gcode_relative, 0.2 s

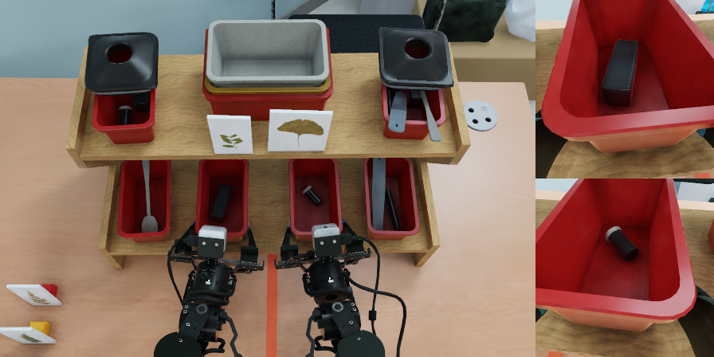R 372 -86 135, 96 12 -27, 13 -99 0, 75. L 370 80 132, 95 -11 -28, -12 -99 0, 74. Camera 25 -3 1019, 45 0 -90, 0 -100 0

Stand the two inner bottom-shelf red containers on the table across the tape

T1 G91 G1 X1.1 Y0.7 Z9.2 A0.0 B-0.1 C0.0 S50.2
T2 G91 G1 X0.2 Y-0.9 Z8.7 A0.0 B0.0 C-0.1 S50.2
